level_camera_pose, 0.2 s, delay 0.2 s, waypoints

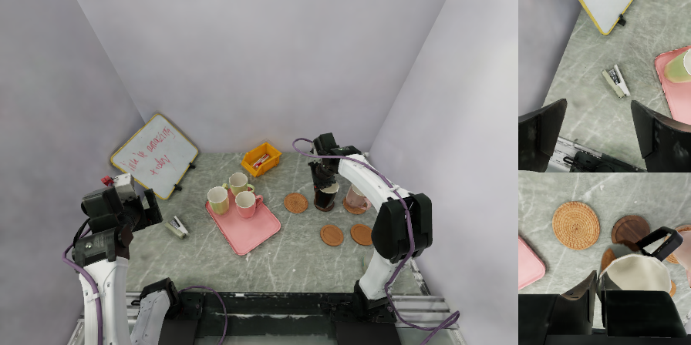R 219 663 504, -5 91 42, 99 0 13, 7. L -374 572 333, -27 58 77, 94 0 34, 87. Camera 816, -1 75 66, 100 1 0
R555666376495591542599500513007 L407643333473558577594500534087

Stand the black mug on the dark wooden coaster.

R561670384497588547600499507000 L407643334473558577595500533087
